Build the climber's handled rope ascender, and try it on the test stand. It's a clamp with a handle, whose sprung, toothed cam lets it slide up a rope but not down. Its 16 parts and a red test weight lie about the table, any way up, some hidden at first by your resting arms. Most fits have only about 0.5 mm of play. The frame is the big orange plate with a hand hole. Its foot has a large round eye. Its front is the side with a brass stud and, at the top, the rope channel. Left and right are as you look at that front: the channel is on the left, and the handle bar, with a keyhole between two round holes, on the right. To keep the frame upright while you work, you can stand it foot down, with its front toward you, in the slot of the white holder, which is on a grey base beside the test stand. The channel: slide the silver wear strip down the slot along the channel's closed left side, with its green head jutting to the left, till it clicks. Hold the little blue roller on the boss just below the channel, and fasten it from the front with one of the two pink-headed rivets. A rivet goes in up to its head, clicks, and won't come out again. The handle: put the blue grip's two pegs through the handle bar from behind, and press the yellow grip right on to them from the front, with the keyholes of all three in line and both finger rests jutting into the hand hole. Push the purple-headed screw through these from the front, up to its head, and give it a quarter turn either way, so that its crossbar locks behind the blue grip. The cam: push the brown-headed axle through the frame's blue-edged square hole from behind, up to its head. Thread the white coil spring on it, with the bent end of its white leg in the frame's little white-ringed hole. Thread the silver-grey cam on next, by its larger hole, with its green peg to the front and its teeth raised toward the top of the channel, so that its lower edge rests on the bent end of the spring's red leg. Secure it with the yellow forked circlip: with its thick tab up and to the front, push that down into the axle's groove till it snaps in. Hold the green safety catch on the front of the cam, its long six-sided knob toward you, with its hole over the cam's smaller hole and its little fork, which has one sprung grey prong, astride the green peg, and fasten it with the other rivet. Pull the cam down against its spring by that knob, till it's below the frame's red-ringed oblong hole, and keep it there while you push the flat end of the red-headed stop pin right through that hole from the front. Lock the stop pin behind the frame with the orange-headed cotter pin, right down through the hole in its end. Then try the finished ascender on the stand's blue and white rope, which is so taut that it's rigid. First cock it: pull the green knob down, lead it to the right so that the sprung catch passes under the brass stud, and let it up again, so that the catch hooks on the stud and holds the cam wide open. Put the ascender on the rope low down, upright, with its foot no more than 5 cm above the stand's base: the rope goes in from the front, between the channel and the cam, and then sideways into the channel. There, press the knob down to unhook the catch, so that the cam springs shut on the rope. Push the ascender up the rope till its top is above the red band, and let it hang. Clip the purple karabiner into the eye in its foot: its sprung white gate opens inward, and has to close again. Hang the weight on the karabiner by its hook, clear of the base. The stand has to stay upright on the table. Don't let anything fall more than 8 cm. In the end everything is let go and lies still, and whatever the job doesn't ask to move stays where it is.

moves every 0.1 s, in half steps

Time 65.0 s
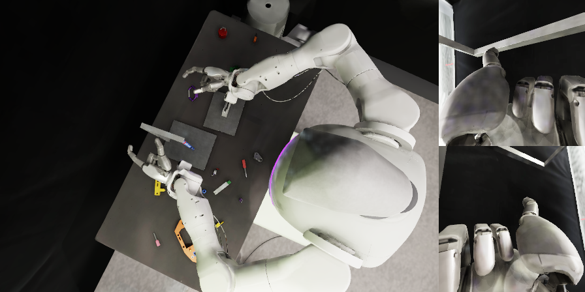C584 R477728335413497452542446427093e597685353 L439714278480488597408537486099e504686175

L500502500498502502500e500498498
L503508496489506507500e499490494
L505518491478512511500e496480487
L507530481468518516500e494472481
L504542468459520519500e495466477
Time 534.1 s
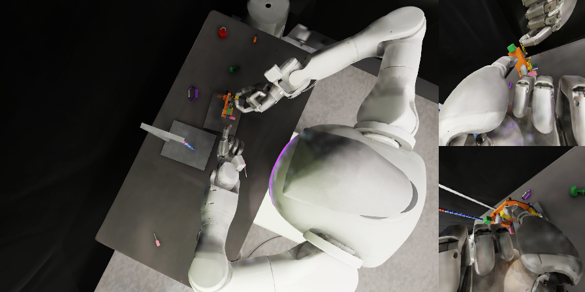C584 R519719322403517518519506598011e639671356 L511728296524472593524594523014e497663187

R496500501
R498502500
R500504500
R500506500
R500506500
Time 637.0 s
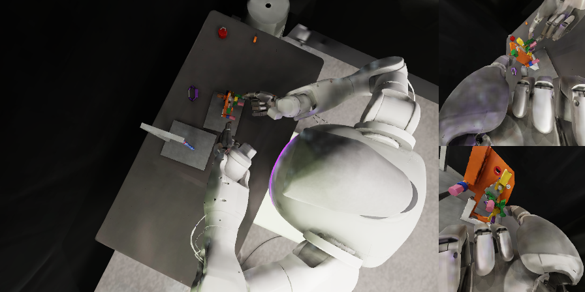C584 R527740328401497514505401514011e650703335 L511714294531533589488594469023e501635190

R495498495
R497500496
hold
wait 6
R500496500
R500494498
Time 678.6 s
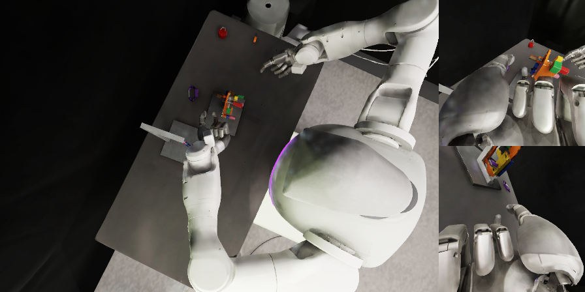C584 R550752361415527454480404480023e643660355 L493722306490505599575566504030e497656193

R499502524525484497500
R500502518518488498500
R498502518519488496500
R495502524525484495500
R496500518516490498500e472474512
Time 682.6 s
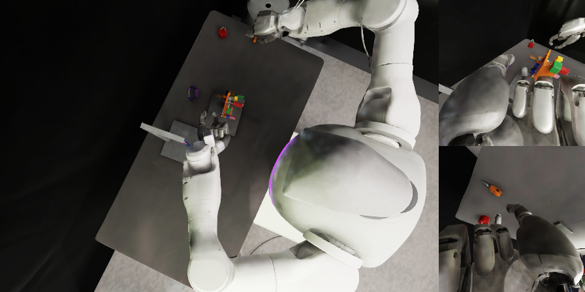C584 R545755403483597516584523451023e618653360 L493722306490504599575566505030e497658192

R501504504515482494500 Le501510496
R500502502509490495500
R500502502508490497500e512510504
R501504504511484495500e514514504
R505506507511484493500
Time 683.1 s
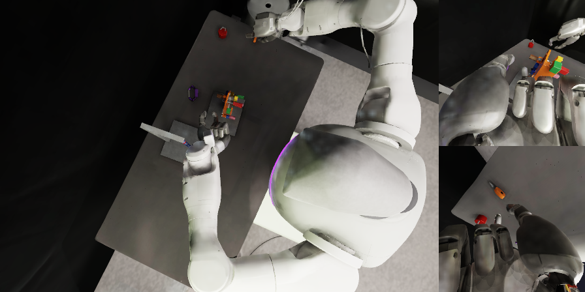C584 R545756404484596525592523468023e619655360 L493722306490504599575566505030e497659191

R502502502509488495500
R502502502509488495500
R501504504511486495500
R501504504511484495500e508510503
R501504504509486495500e514514504
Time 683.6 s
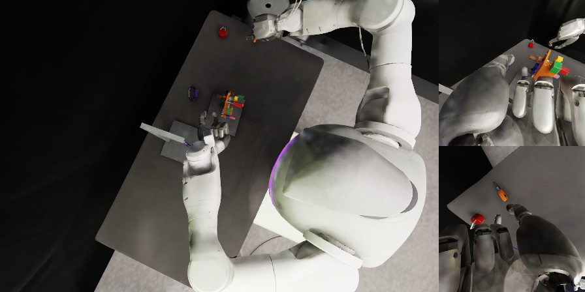C584 R545756405485594532596521483023e618655360 L493722306490504599575566505030e497659191

R502502502504496497500
hold
hold
hold
hold
R500510502505506493500
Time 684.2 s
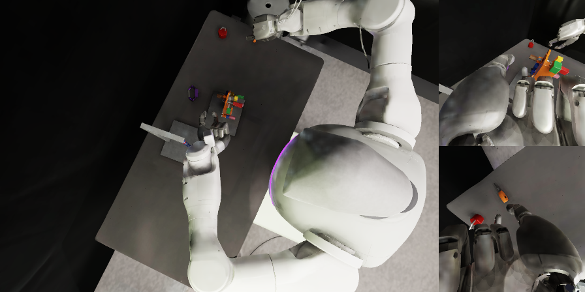C584 R546757406487593534597520483023e618656360 L493722306490504599575566505030e497659191

R499518504508512483500
R498516500508510483500
R498514500508510487500
R500514502506510487500
R498514502506510487500
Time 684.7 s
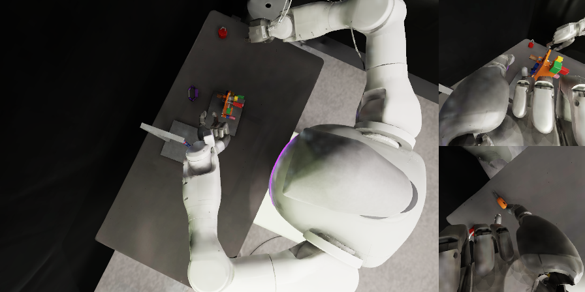C584 R546761406504591541596507474023e612655360 L493722306490504599575566505030e497659191

R498512502506508489500
R498510500505506493500
R498510500503504494500
R500510500501504496500
R500508502503504496500
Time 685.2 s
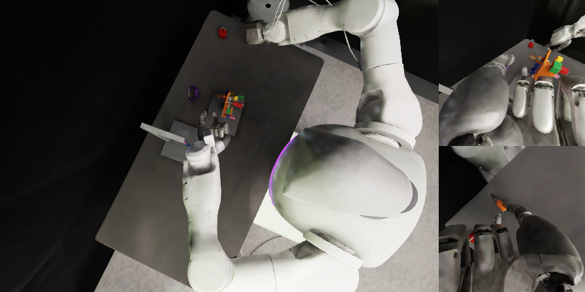C584 R546764407512589543595502469023e607656360 L493722306490504599575566505030e497659191

R500506502
R498506500501502496500
R500506500
R500506500
R500506500
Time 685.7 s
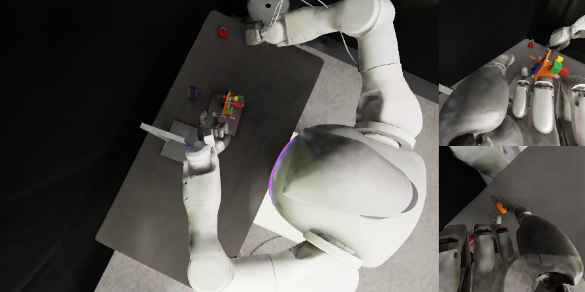C584 R546765407515588544595500467023e605657359 L493722306490504599575566505030e497659191

R498506500
R500508502
R500508500
R500506500
R498506502
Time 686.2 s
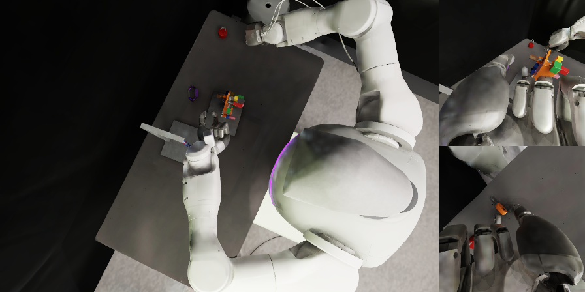C584 R546767408515588544595500468023e604658359 L493722306490504599575566505030e497659191

R498506500
hold
hold
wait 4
R502504500
R502506502
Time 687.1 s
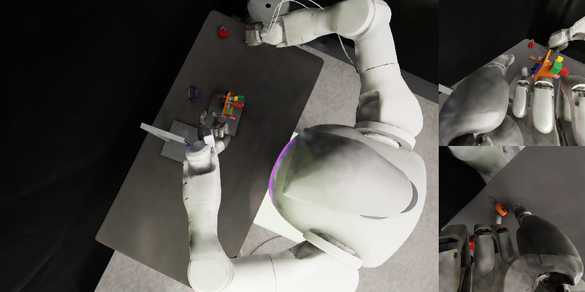C584 R546768408515588544595500468023e604659359 L493722306490504599575566505030e497659191

R502506502
R500506500
R502506500
R502506500
R500504500
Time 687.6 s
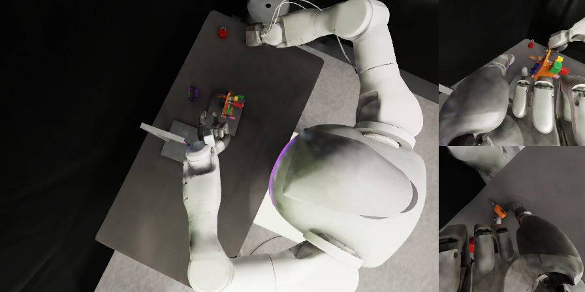C584 R547770408515588544595500468023e603660359 L493722306490504599575566505030e497659191

hold
hold
hold
R500500500500500500476
R500500500500500500476
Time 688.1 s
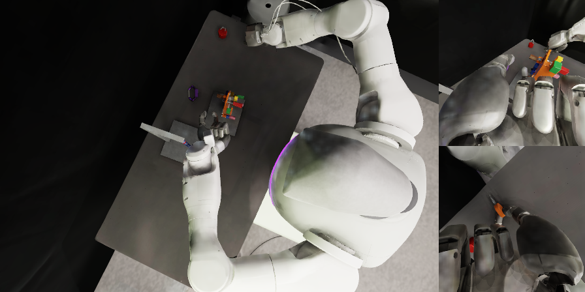C584 R546770408515588544595500468007e603660359 L493722306490504599575566505030e497659191

hold
R500500500500500500495
R500500500500500500495
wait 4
R500478500
R500454500
R502448502
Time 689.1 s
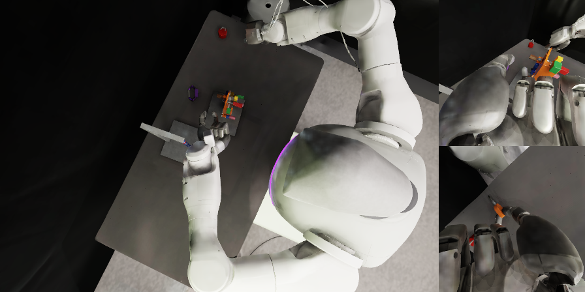C584 R546765408515589544595500468007e605657359 L493722306490504599575566505030e497659191

R502448502
R502470502
R502494502
R502502500
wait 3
R495502489496500501495e504500501
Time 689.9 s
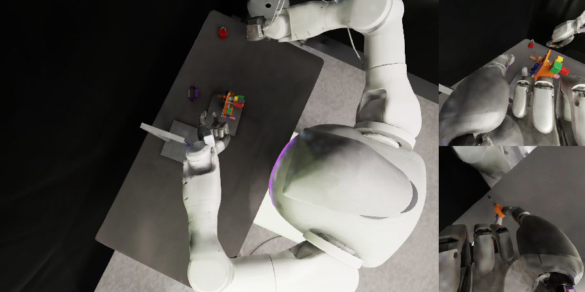C584 R546759408515589544595500468007e609653360 L493722306490504599575566505030e497659191

R483506457483504508495e510504501
R468508419468510516495e518510502
R450500387454514524495e526514503
R437482365446516529495e534516502
R427456351439516534495e538518503
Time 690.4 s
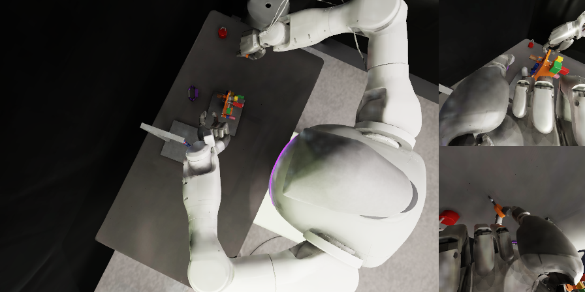C584 R533757379497600505590505456007e616656360 L493722306490504599575566505030e497659191

R425424349435514536495e542518502
R426392357433510537495e545516498
R434368370434508538495e545514498
R448354388441506537495e545512496
R464350408447502535495e543510494
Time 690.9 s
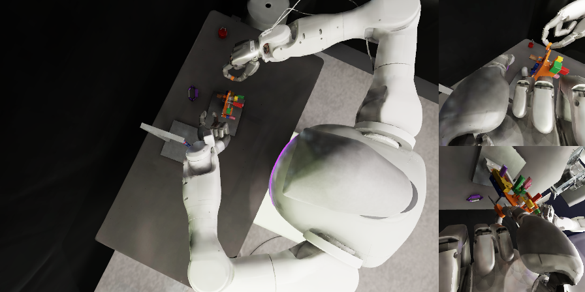C584 R515724343463578449584505446007e627660360 L493722306490504599575566505030e497659191

R479358427455500532495e539506493
R491378446464500526495e533504494
R499408464475498519495e525502495
R503448480487498510495e515500496
R501480494496500503495e506500499
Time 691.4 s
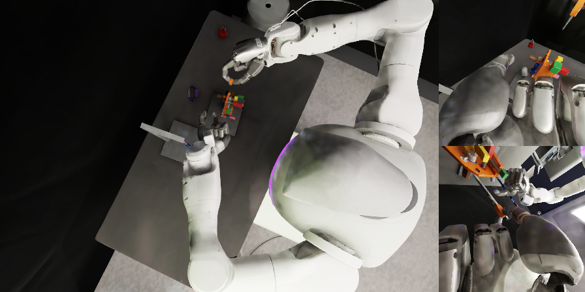C584 R513700331451555432584507446007e634661358 L493722306490504599575566505030e497659191

R500496500
hold
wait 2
R497506494
R492510487
R490512485
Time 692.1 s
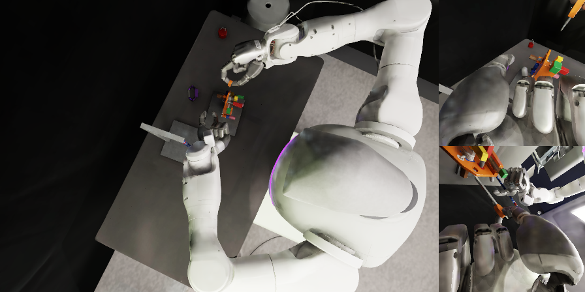C584 R512701329451555432583507445007e632661359 L493722306490504599575566505030e497659191

R492512487
R491510489
R493508489
R495506491
R495506493
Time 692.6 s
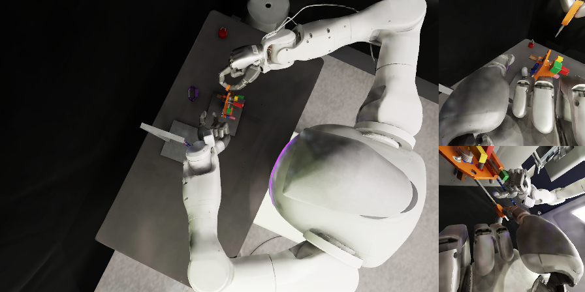C584 R510703327451555432584507445007e630661359 L493722306490504599575566505030e497659191

R495506493
R495506493
R495506493
R495506495
R497504496
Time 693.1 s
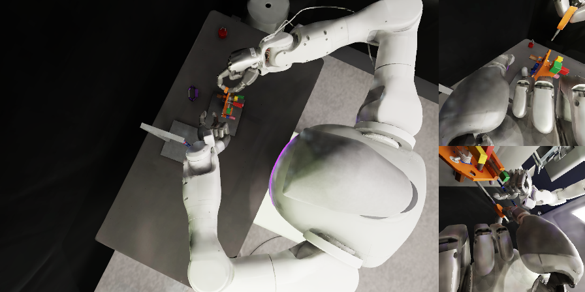C584 R509705325451555432584507445007e628661359 L493722306490504599575566505030e497659191

R497504496
R497504496
R497504494
R497504494
R497506496
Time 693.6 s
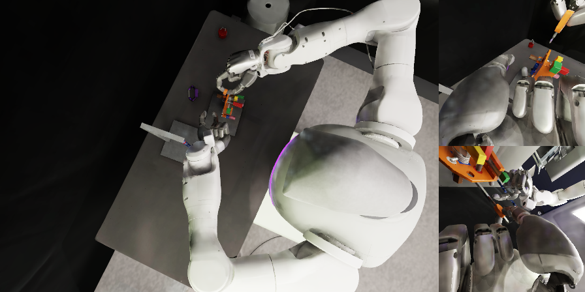C584 R508706324451555432584507445007e627662360 L493722306490504599575566505030e497659191

R497506496498500500495
R497504496
R497504496
R497504496
hold
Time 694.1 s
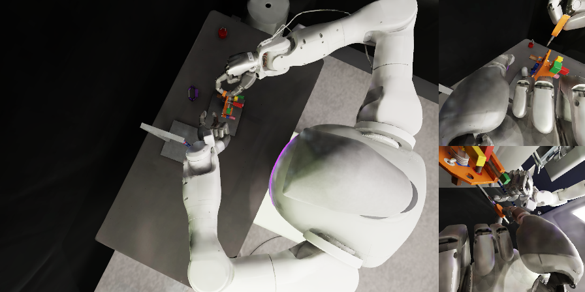C584 R507707323451555432584506446007e625662360 L493722306490504599575566505030e497659191

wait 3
R500502500
R500506500
R500506500498502498495
R500506498
R500508498
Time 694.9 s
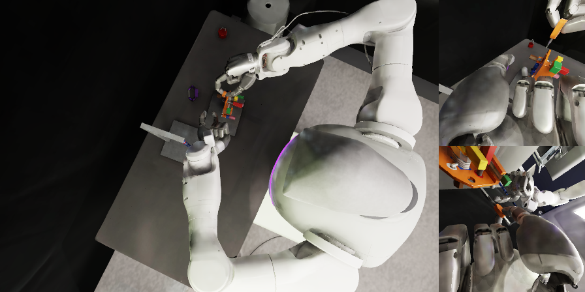C584 R507708323451554432583505445007e625662360 L493722306490504599575566505030e497659191

R498508500
hold
R500504500498500500495
R500506500
R500506498
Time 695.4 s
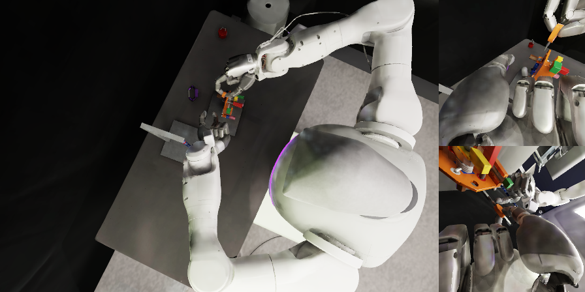C584 R507710323451554431583504444007e624663360 L493722306490504599575566505030e497659191

R500506498498500500495
R500506500
R500506500498500498495
R500506498
R500508498
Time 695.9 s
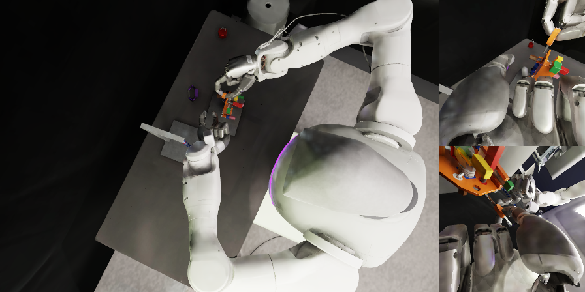C584 R507712322452554431583503444007e623663360 L493722306490504599575566505030e497659191

R498508500498500500495
R498506500
R500506500498500500495
R500506500
R500504498
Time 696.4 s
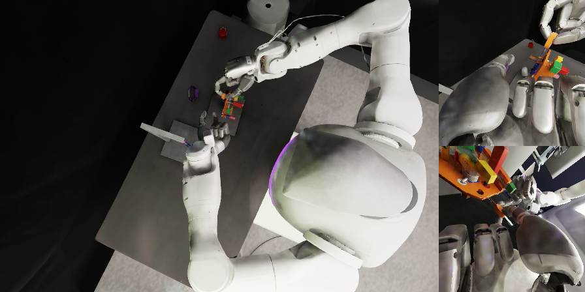C584 R507714322452553430583502444007e623663360 L493722306490504599575566505030e497659191

hold
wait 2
R500502500
R502506500502500498495
R502504498
R500504498
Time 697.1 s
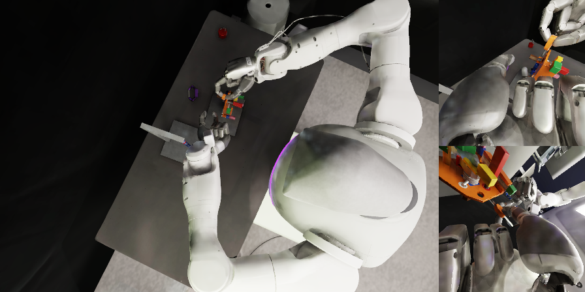C584 R507714322452554431583501444007e622664360 L493722306490504599575566505030e497659191

R502506500502500498495
R502504500
hold
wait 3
R500502500504500501495
R500504500508500501495
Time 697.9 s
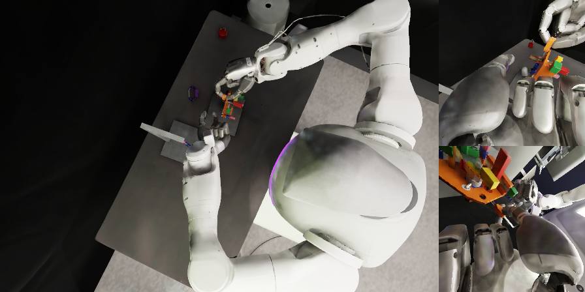C584 R507716322453556432583503444007e622664360 L493722306490504599575566505030e497659191

hold
hold
hold
hold
R498502502
R498504502
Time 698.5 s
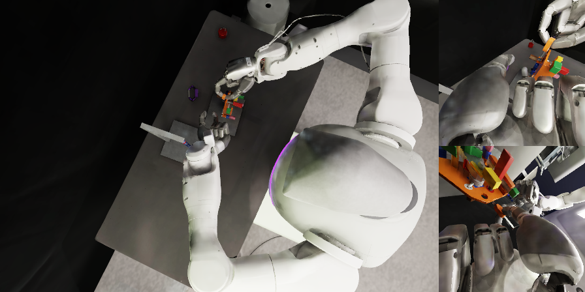C584 R507716323452557433583504444007e622663360 L493722306490504599575566505030e497659191

R500504498
R500504498
R500504498
R500504498
R500506498
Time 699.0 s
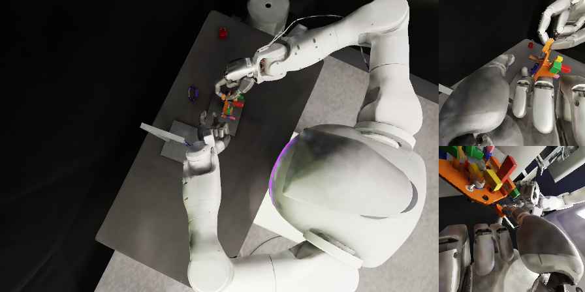C584 R507716322452557433583504444007e622664360 L493722306490504599575566505030e497659191

R500500500
hold
hold
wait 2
R500498500
R500496500
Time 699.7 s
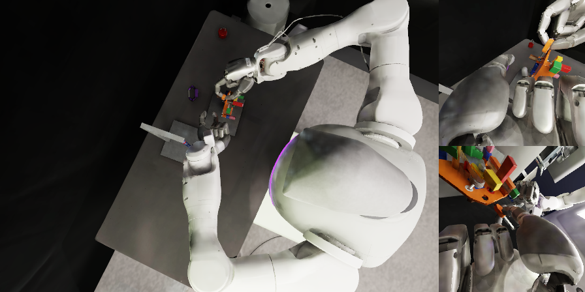C584 R507716322452557433583504444007e622664360 L493722306490504599575566505030e497659191

R502496498
R504498499
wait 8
R502502500
hold
R500502500
R500502500
R500504500
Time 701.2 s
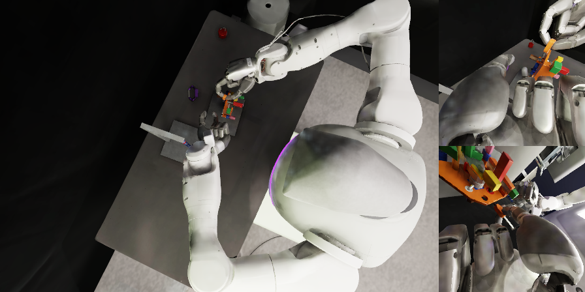C584 R508716322452557433583504444007e623664360 L493722306490504599575566505030e497659191

hold
R500502500
R500504500
R498504500
R498504498
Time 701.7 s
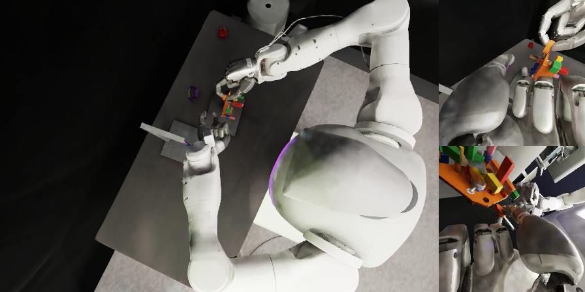C584 R508717322452557433583504444007e622664360 L493722306490504599575566505030e497659191

R500504498
R500504500
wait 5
R500502500
R500504500
R500504500
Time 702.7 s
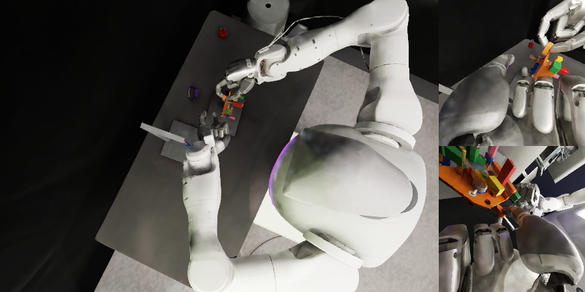C584 R508718322452557433583504444007e622664360 L493722306490504599575566505030e497659191

R500504500
R498506500
R498506500
R500504500
R500504500
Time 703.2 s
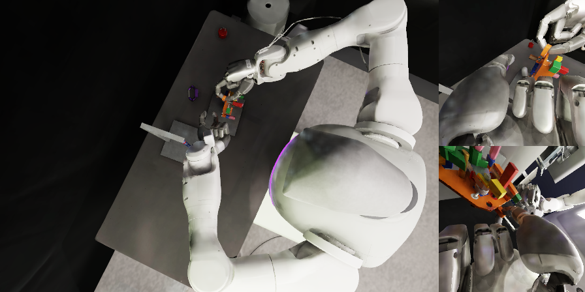C584 R507719322452557433583504444007e621664360 L493722306490504599575566505030e497659191

R500504500
hold
R500502500
R500504500
hold
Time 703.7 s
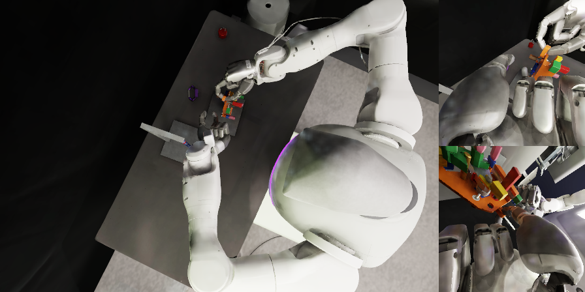C584 R507720322452557433583504444007e621665360 L493722306490504599575566505030e497659191

R500504500
R500504500
R500500500
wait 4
R500502500
hold
R500504500
R500504500
R500500500
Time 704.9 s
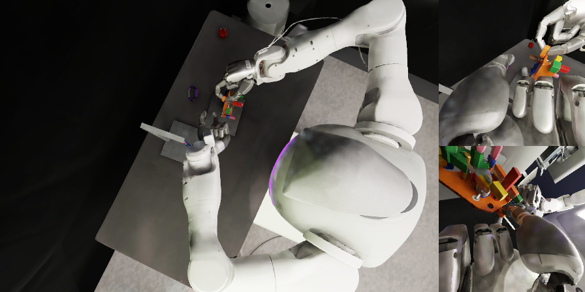C584 R507720322452557433583504444007e620665360 L493722306490504599575566505030e497659191

hold
hold
hold
R500500500500500500518
R500500500500500500518
R500502500500500500513
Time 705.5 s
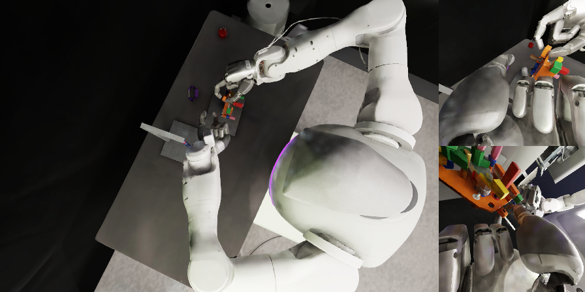C584 R507720322452557433583504444020e621665360 L493722306490504599575566505030e497659191

hold
hold
hold
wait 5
R505492509 L502502498502504514525
R512486516 L504504497504508529525
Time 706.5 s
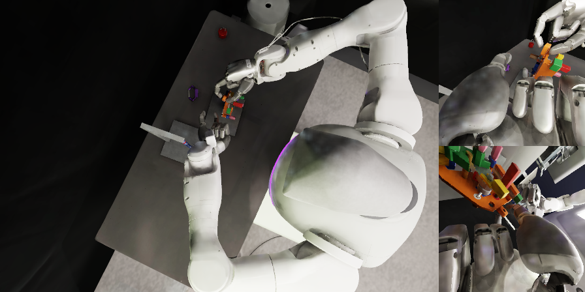C584 R508720323452557433583504444021e621664360 L494723306492503600570571504047e497659191

R508488513 L503500496504504519512
R508488513 L503500496504504519500
R512484516 L503502496504506529500
R507490511 L503502496504504519500
R508490513 L503502496503506521500
